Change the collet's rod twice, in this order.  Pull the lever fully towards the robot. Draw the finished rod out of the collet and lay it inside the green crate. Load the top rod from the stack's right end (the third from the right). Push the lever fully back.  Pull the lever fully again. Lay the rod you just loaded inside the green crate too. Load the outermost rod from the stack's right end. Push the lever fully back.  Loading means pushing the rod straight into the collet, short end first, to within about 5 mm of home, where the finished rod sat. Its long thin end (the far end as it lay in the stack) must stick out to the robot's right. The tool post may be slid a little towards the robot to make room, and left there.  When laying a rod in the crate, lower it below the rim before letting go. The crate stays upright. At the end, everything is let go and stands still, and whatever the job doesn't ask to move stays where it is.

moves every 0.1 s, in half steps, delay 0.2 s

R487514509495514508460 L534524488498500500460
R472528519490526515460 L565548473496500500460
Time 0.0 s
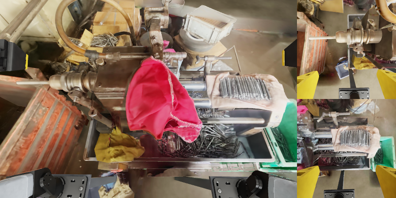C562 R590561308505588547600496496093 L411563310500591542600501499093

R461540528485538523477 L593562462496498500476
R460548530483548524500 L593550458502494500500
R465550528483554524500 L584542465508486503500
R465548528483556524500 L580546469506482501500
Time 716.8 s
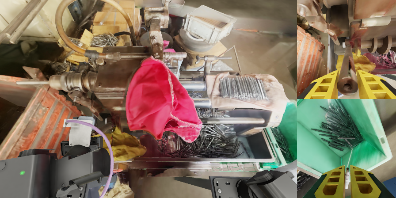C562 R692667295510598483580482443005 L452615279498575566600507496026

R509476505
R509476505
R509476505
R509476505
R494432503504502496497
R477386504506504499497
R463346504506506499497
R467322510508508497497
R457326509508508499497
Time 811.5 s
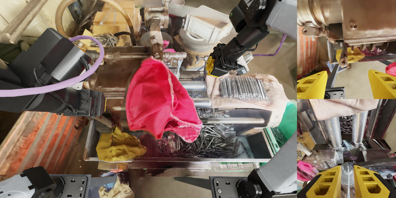C562 R555604337468595499496497400017 L454589295502594535600501493064

R495460491506498503500 L481502468492488501500
R495462493506498503500 L481502468492488501500
R495470493 L481502468492488501500
R494484495 L481502470492488501500
R494496495 L485502476494490501500
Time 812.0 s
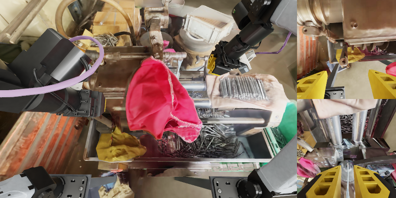C562 R556599336468595501497500400017 L454588294502594534600500494064

R494498497 L488504485494492503500
R494498499 L493506489496496504500
R494498499 L493506491
R494498499 L495504493
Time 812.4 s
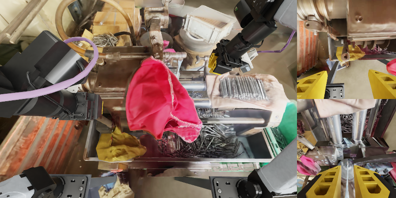C562 R556599336468595501497500400017 L453588292500595533600500497064

R494498499 L495504493
R494498499 L495504493
R494498499 L495504493
R494498499 L494504495
R494498499 L494504495
R494498499 L496504496
R496498502 L496504496
R496498502 L496504496
R498500502 L496504496
L496504496
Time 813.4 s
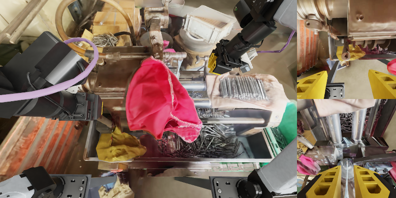C562 R555598336467594501497500400017 L453588292500595533600501498064

L496504498
L498504498
hold
hold
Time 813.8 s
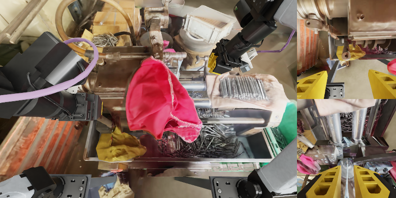C562 R555598336467594501497500400017 L452588291500595532600501498064

hold
hold
hold
hold
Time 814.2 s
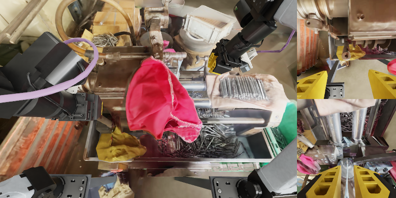C562 R555598336467594501497500400017 L452588291500595532600501498064

hold
hold
hold
hold
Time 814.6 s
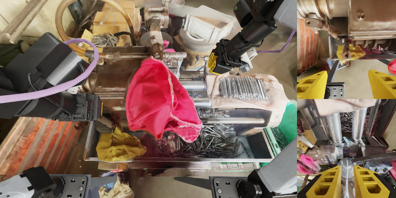C562 R555598336467594501497500400017 L452588291499595532600501498064

hold
hold
hold
hold
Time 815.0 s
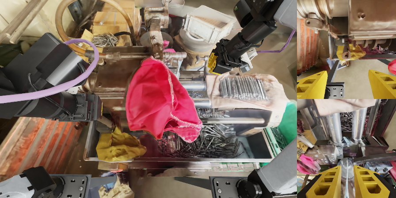C562 R555598336467594501497500400017 L452588291499595532600501498064

done
